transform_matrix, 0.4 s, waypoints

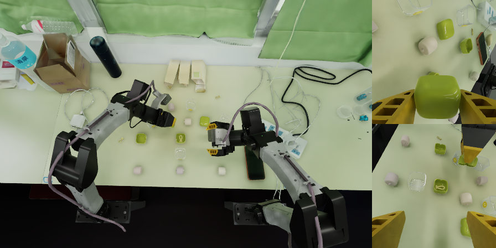R 268 -106 139, 8 82 -56, 98 4 21, 69. L 355 54 94, -5 -72 -69, -38 -62 68, 44. Camera 70 -26 903, 32 1 -95, 1 -100 -1
right matrix: -0.194 0.977 0.084 0.268 0.565 0.042 0.824 -0.106 0.802 0.207 -0.561 0.139; gripper: 0.069
left matrix: 0.925 -0.376 -0.051 0.355 -0.294 -0.624 -0.724 0.054 0.240 0.685 -0.688 0.094; gripper: 0.044

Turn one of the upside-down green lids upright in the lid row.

right matrix: -0.194 0.981 0.011 0.284 0.255 0.039 0.966 -0.086 0.947 0.190 -0.257 0.145; gripper: 0.074
left matrix: 0.958 -0.282 -0.053 0.330 -0.146 -0.320 -0.936 0.042 0.247 0.904 -0.348 0.137; gripper: 0.030
